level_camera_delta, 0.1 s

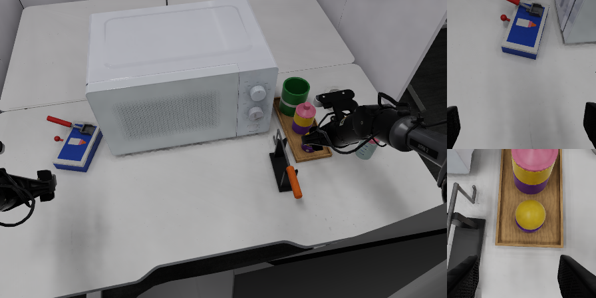R 247 664 523, -13 86 49, 97 2 22, 63. L -386 576 343, -9 75 65, 99 0 14, 99. Camera 796, 0 80 59, 100 0 0

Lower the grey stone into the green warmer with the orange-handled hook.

R480495460498503499493 L500500500500500500501
